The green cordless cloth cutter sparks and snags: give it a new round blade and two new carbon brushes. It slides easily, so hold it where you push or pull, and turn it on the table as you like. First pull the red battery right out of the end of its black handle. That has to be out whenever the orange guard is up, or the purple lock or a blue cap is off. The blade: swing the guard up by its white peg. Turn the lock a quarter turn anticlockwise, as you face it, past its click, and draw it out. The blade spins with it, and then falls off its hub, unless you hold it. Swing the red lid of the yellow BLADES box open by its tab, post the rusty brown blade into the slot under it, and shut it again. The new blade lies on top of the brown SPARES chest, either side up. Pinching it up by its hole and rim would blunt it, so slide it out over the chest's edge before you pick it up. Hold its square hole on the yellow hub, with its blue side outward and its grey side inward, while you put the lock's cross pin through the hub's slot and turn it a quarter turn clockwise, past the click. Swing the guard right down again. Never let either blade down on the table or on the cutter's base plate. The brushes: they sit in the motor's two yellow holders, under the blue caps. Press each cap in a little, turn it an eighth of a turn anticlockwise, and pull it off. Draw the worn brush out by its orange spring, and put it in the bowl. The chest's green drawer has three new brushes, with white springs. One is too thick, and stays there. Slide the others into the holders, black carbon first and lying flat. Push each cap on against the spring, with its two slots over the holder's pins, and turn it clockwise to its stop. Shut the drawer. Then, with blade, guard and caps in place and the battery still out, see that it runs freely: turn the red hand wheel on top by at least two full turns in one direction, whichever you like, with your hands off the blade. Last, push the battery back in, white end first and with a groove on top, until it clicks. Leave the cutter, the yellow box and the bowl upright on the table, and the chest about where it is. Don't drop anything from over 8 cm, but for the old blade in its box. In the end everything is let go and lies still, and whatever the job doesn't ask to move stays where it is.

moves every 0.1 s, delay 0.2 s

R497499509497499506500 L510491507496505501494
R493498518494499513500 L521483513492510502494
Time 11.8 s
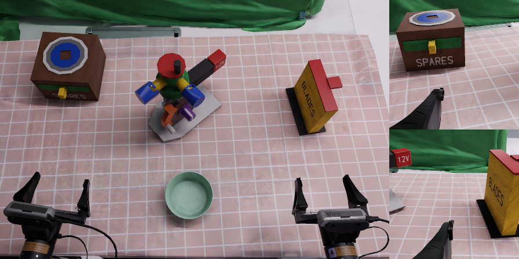C569 R574686295494516599600498506100 L433691297512519598599507487099

R493495518495499513500 L522479514493511502500
R491490521498499515500 L525475519494511502493
R489489524500499515500 L526477523493511502493
R489489524500500515500 L526478524493511502500
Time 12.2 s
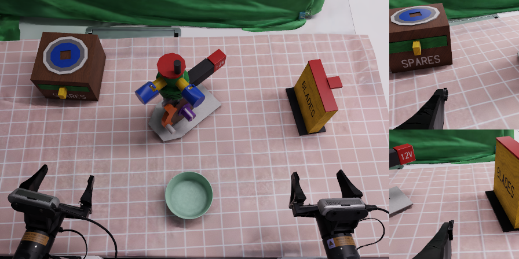C569 R572688299491523597599508507100 L438688300519528594597508478093

R488489525501501515493 L528479526493512501492
R487490526500501516493 L530480527493513501492
R487491527500501516500 L531481528493514501500
R485491528501501516500 L532483529493515501493
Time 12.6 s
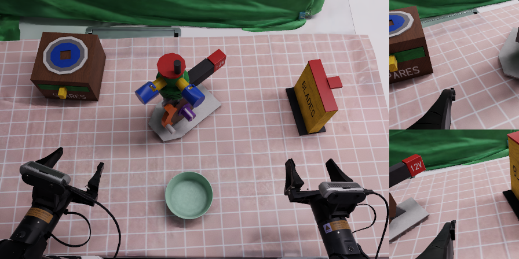C569 R568687306486524596597525508096 L446681307529537588593509466083

R483492529501500517500 L532486530493516500493
R481492528501499515500 L531487530493515499500
R479493529501500516495 L529489532494515499493
R477494530501500516495 L529490533494516499493
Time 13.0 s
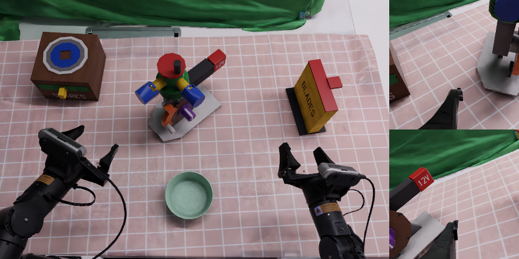C569 R564687314484524596590543504094 L456676316542544579586508450075

R479495529501501515500 L527492532495516499500
R479496531501502517500 L527493532496517497493
R477497532501502518500 L527495534496518497494
R480497528501502516500 L523495529497516496500
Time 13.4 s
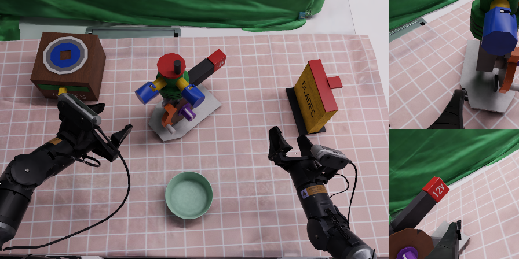C569 R558687323481523596582558503089 L465674327554550568577504436067

R478499529501502517495 L515496517498510497500
R475500532501502518495 L508498506499505498500
R478500527501501515500 L504499502
R478501528502502516500 L503499502
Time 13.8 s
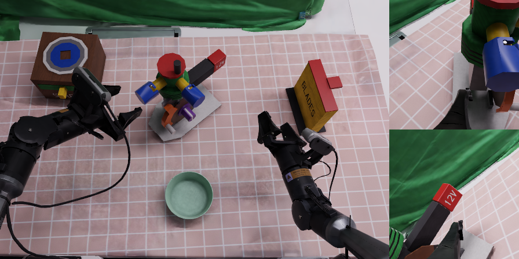C569 R551689333480521596570571499086 L470673336564550558567501426063

R476503530502502518500 L503499502
R479502526502502515500 L503499502
R478503527502502516495 L503499501
R476505529502502518495 L502499500
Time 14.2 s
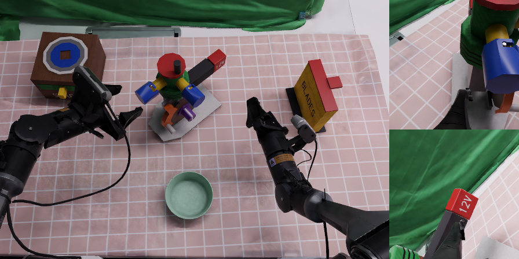C569 R544692342479518596556583497085 L471673336564550558567500426063

R479504525502501515500
R478504526502501516500
R476505529503502518500
R479504525503502515500
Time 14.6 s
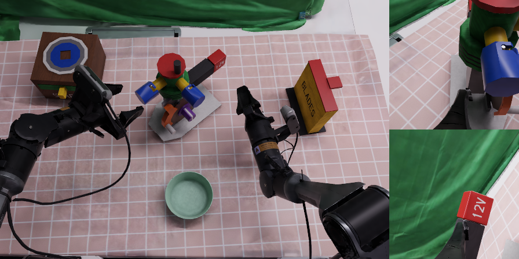C569 R537694350479514597541591496080 L471672336565550558567499425063

R480504524503502515494
R481504523502501515494
R481504523502501515500
R486502516502501510500
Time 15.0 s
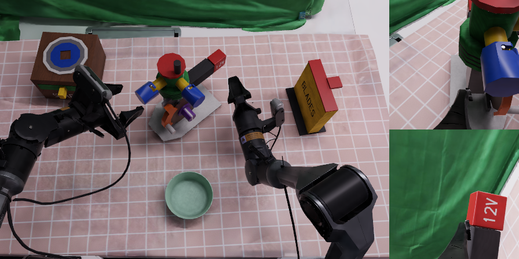C569 R531697359479509597525597497076 L471672336565550558567499425063

R489501513502501508500
R490501511503501507500
R490502511503501507500
R490501509502500507500
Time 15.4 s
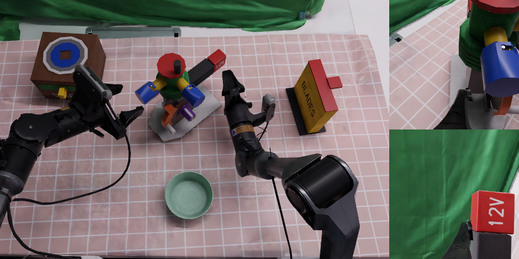C569 R527699364480506598513599497075 L471672336565550558567499425063

R491500508502500506500
R492499508502500505500
R492500508502501505500
R492500507502501505500
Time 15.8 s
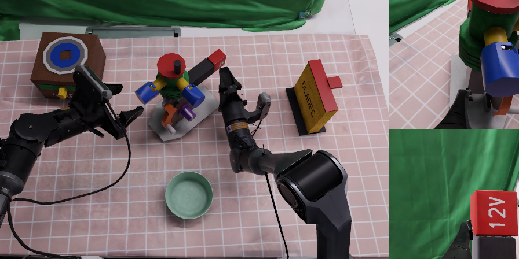C569 R525701367480504598506600497075 L471672336565550558567499425063

R493500505502500504500
R495498503502500502500
R497497502
R497497501
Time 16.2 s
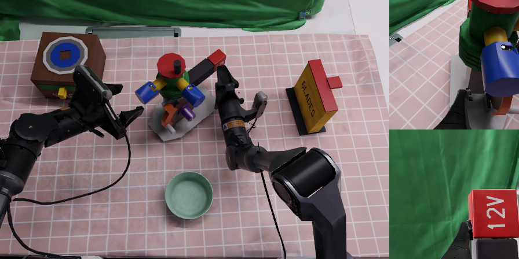C569 R523702369481503598502600498075 L471672336565550558567499425063

R498497501
R498497501
R498497501
R498498500
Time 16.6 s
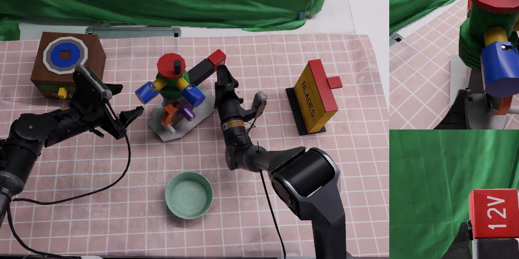C569 R523702369481502598501600498075 L471672336565550558567499425063

R499500500
hold
hold
hold
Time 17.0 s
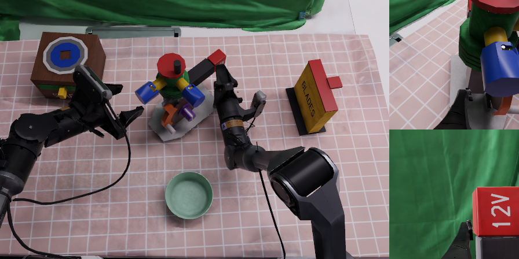C569 R522701369481501598501600499075 L471672336565550558567499425063

hold
R499499509 L506504505
R497499516 L512507508
R496500519 L515508510
R499503514 L510505509
R500505512 L507504509
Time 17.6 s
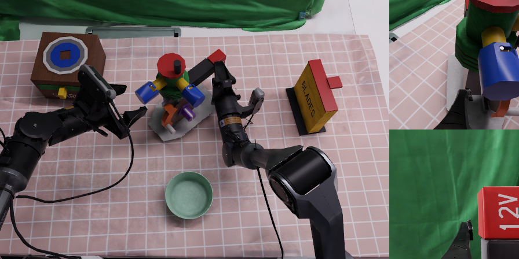C569 R521700372481499598500600501075 L474674337566550556566498425063

R499504511 L506503508
R499503512 L507504508
R499503511 L507503507
R499503510 L506504507
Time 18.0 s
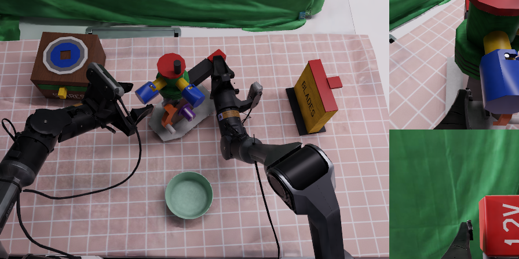C569 R520700376482499598500600501075 L476676339566550556566498425063

R499503510 L506503507
R499503509 L505503507
R500503506 L504502505
R501504504 L502500503
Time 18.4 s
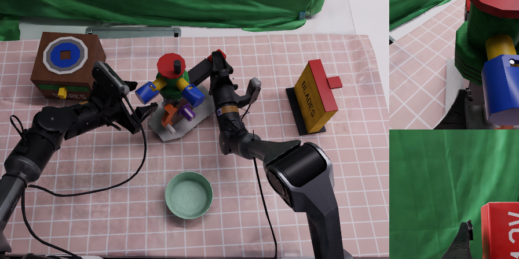C569 R520700379482499598500600501075 L478677341566550556566498425063

R501503502 L501499502
R501503502 L500499502
R501503501
R501503501
R501502501499499499460 L500500501501500500460
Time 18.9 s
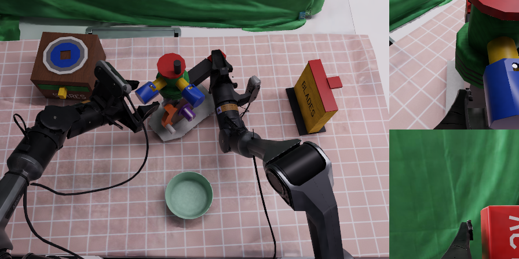C569 R520701380482500598500600500075 L479678342566550556566498425063

R500501501500499499460 L500500501501500500460
R500501500500500500460 L500500500500500500460
R500507499498500499460 L500500500500500500466
R500506499498500499460 L500501500500500499466
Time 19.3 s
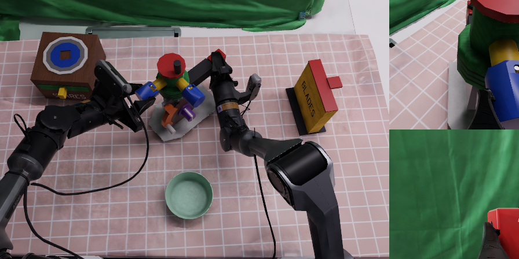C569 R520699381481498598500600502042 L479678342565550557566499425035

R500506499498500499460 L500500500500500500466
R501506499
R501506499
R500506499
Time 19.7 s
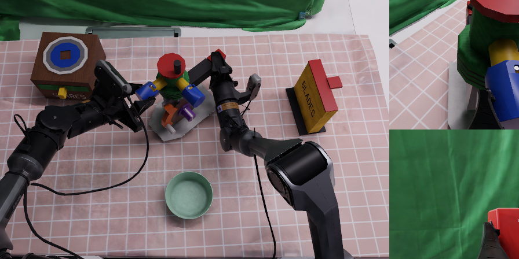C569 R520699381481499598500600502042 L479678342565550557566500425035

R500505499
R500505499
R500505500
R500504500
R500504499
R501503500
R500503500
R506503504 L499500499
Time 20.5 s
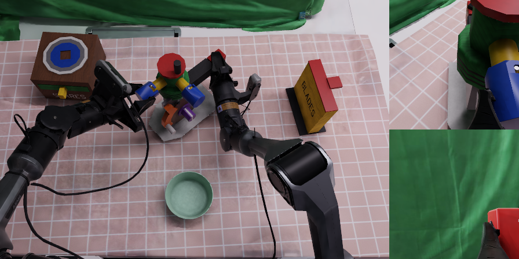C569 R520699381481499598500600502042 L479678342565550557566499425035

R511502509 L498500497
R516502514 L497501497
R521502517 L496501496
R526502521 L495501495
R532501524500504500490 L495501494
R537501525500505500490 L491501492
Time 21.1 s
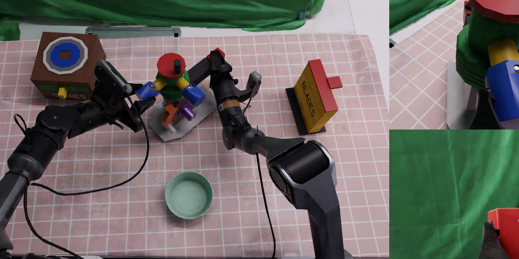C569 R519699382476499597501600501042 L479678342566550557566499425035

R543501526500507500490 L488501490
R546501526500508500490 L487501489
R547502524500510501490 L485502487
R549502522500511501490 L483502486
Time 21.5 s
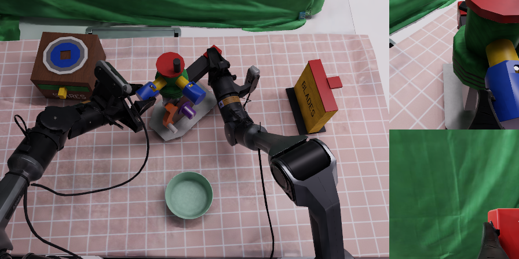C569 R517699384470499595501600501042 L479677342566549557566498425035

R551503521499513501490 L483502485
R553504522499513501490 L482502485
R555505522499514501490 L482502485
R545503518500512502490 L484502486
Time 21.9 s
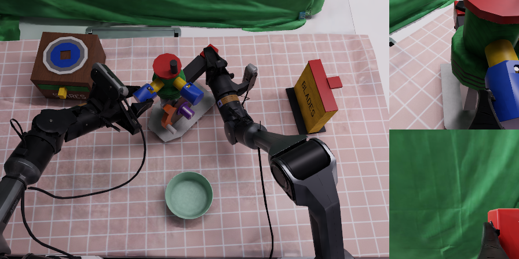C569 R516699385468499595502600502042 L477677340566549557567498425035

R521500508501506501490 L488502490
R503481503506501503490 L492502492
R497472502508499503490 L494502494
R497474502507499503490 L495502494
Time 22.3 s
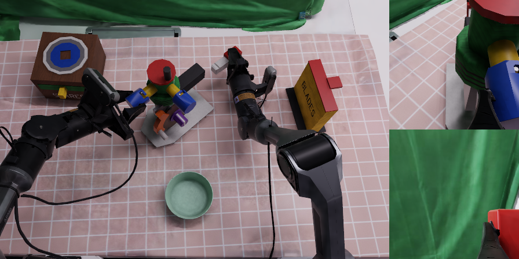C569 R532708389482508598503600492042 L474677338565549558567498426035

R496479501506499503490 L495502495
R497486501504499502490 L495502495
R498493501 L496502496
R498497501 L497502496
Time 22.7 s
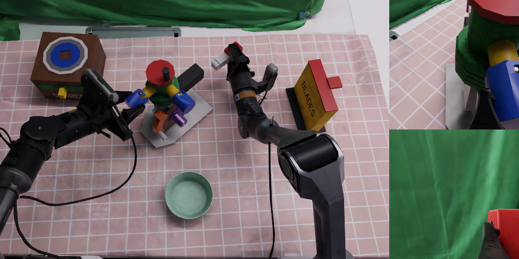C569 R532703390481503598501600498042 L473677337565549558567498426035

L497502497
L499502498
L499502499
hold
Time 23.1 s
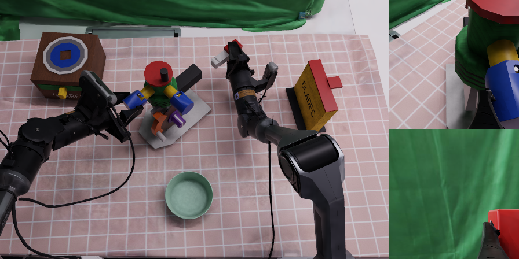C569 R531702390481501598501600499042 L472677337565549558567499425035

hold
L498502497
L495502495
L496501495
L495501495
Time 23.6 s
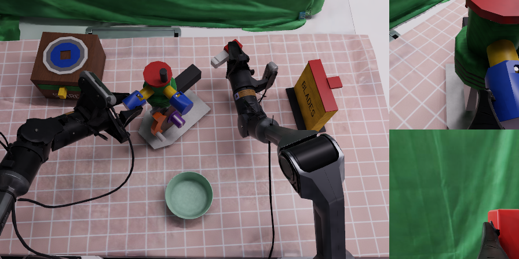C569 R531702390481501598501600499042 L472677336565549558567499425035

L495501495
L495501495
L495501495
L494501495
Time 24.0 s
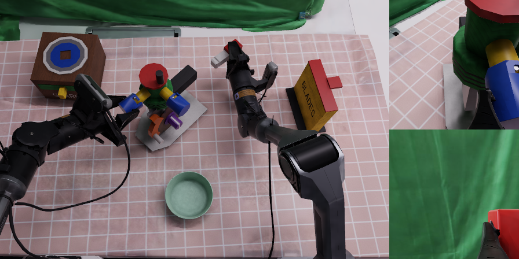C569 R531702390481501598501600499042 L470677334565549558567499425035

L495501495
L497501497
hold
hold
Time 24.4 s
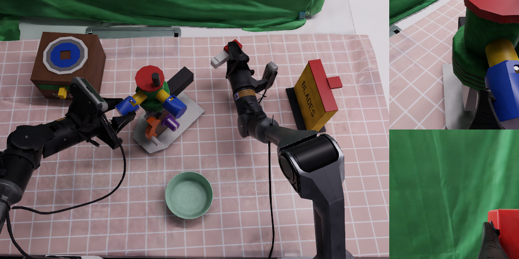C569 R531702390481501598501600499042 L468677333565549558567499425035

hold
L497501497
L495501495
L496500495
L496500495
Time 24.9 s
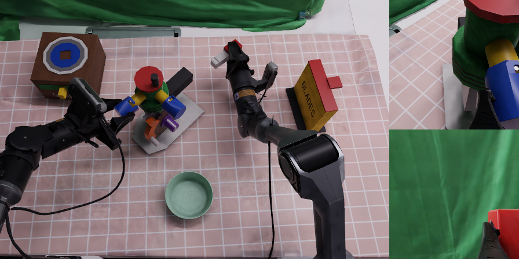C569 R531702390481501598501600499042 L468677332565549558567499425035

L495501495
L495501495
L495501495
L494501495
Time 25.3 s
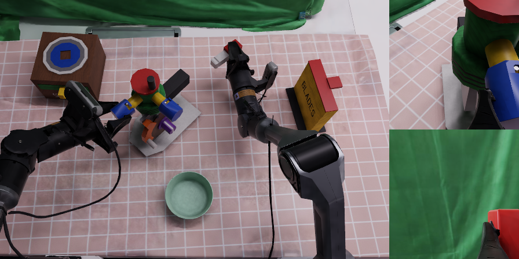C569 R531702390481501598501600499042 L466677331565549558567499426035

L495501495
L497501497
hold
hold
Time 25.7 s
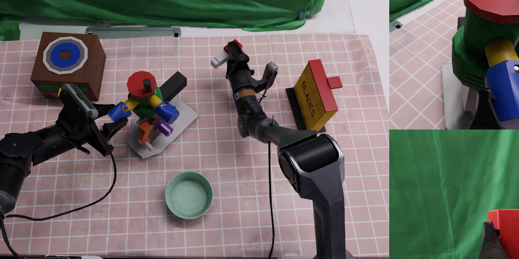C569 R531702390481501598501600499042 L464677329565549558567499425035

hold
L497500497
L495501495
L496500496
L495500496
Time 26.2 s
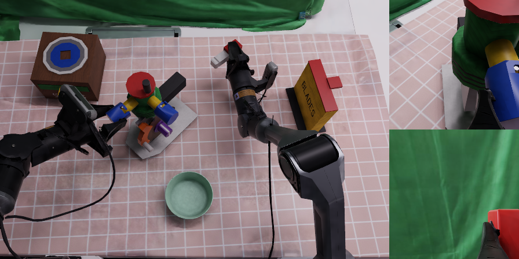C569 R531702390481501598501600499042 L464677329565549558567499425035

L495500495
L495501495
L495501495
L494500495
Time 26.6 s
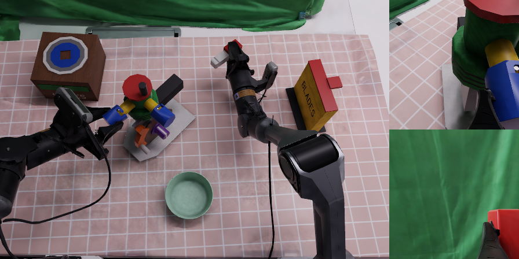C569 R531702390481501598501600499042 L462677327565549558567499425035

L495500495
L497500497
hold
hold
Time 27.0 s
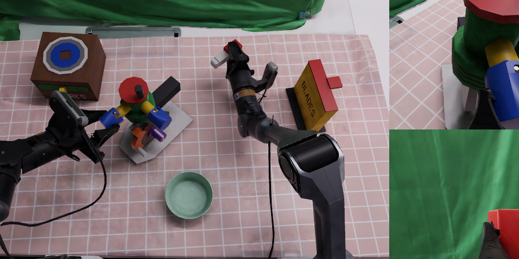C569 R531702390481501598501600499042 L460677326565549558567499425035

hold
R505501501498499494490 L504500511500499500490
R510501503496498489490 L507500521500497500490
R508508497494496483490 L509499530500496500490
R509515491492495479490 L512497536500495499490
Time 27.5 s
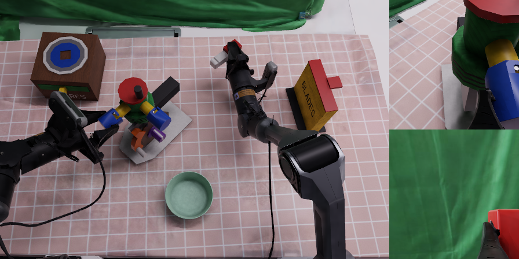C569 R531702390480503598503600498042 L460677326565549558567499425035

R507521485491495477490 L512497538500494498490
R506525481491494477490 L512497539500493498490
R507524480491494477490 L512498539499493497490
R508522479491494477490 L513499539499493497490
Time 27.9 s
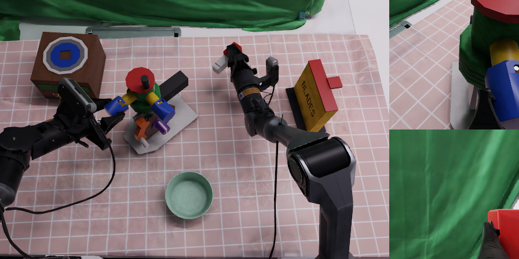C569 R532704388475514596524597492042 L463677334563550560568501427035

R509520479491494477490 L513499539499493497490
R510519478491493477490 L512499539499492498490
R511518477491493477490 L510499541499491498490
R511517476491493477490 L509499541500491498490
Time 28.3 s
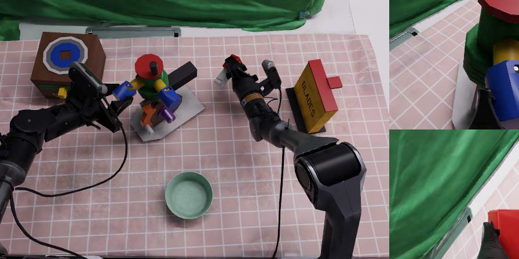C569 R532708381472529591547587487042 L467677343561550561570501429035

R512516475492492477490 L508499542500490498490
R512515474492492477490 L507499543500490498490
R514515473491492478490 L504499533500491498490
R515515472491491478490 L500499524500492498490
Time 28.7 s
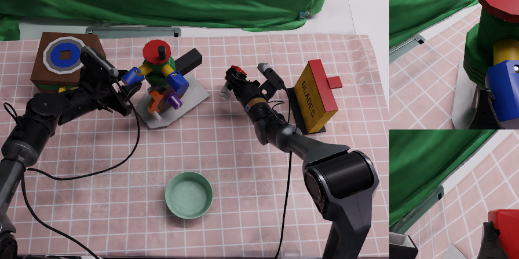C569 R534711374472543586568572486042 L471677353559550563573501431035

R516514470490491479490 L498500516500493498490
R516514470490491479490 L498499514500494498490
R517515469491490479490 L498499513500494498490
R518515469490489479490 L498500513500494498490
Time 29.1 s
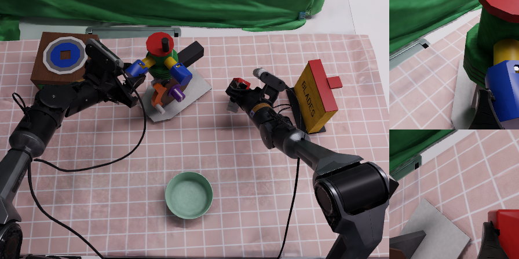C569 R536713365473556578584553490042 L472677356558551564574500433035

R520515468490489480490 L498500513500494498490
R521516468490489480490 L497500512500495498490
R522516467490488480490 L496500509500496498490
R522516466490487481490 L496500506500497499490
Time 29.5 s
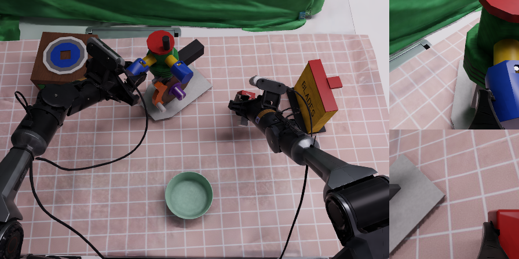C569 R540714356477568570594533499042 L473677358557550565575500434035

R524516466489487481490 L496500504500497499490
R524516466489486482490 L496500504500497499490
R523519468489488485490 L496500503
R519520471490490488490 L496500503
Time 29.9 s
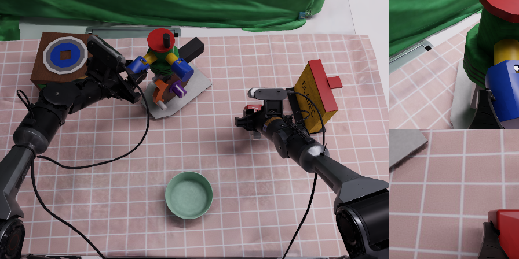C569 R546716347481578560598513513042 L473677359557550566576500435035

R516520475491492490490 L496500503
R513516481493495493490 L496500502
R510516487495498496490 L496500502
R508517491496500498490 L496500502
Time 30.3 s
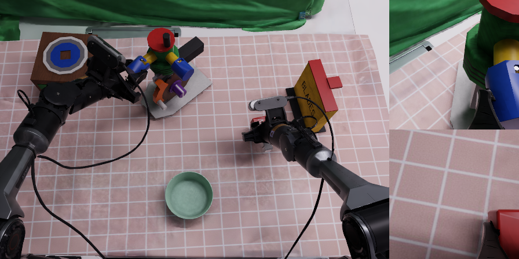C569 R550719340485584552597502525042 L473677359556550566576499435035

R506518492497500499490 L496500502
R506518494497501499490 L496500502
R505519494497501499490 L496500502
R505519495497502500490 L496500502
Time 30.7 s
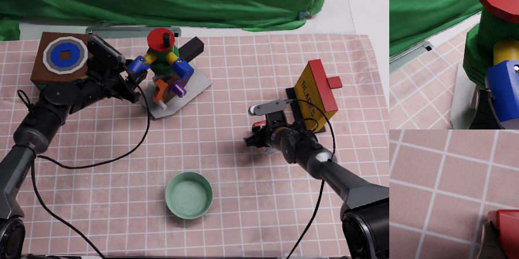C569 R551722338485585550596500529042 L473677359556550566576499435035

R505518495497502500490 L496500502
R505515495497502500490 L496500502
R505512495497502500490 L496500502
R506510495497502500490 L496500502
